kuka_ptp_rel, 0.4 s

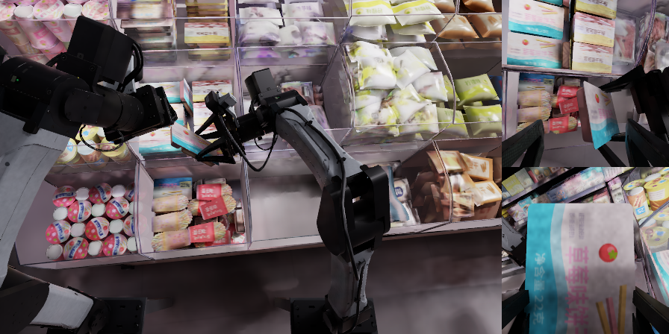R joints 23 124 104 -52 -76 -46, 352 49 395, -31 92 -22, 89 20 -41, 74. L joints -21 98 115 -79 5 -38, 354 125 488, 41 -25 -88, 19 -92 35, 67. Camera 58 -25 971, 39 -6 -92, 0 -100 7

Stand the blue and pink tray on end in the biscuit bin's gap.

R: PTP_REL {A1 0.08, A2 -0.59, A3 -1.15, A4 2.39, A5 0.15, A6 1.64}
R: GRIP(68.6)
L: PTP_REL {A1 0.04, A2 0.07, A3 0.15, A4 -0.33, A5 0.15, A6 0.34}
L: GRIP(68.1)
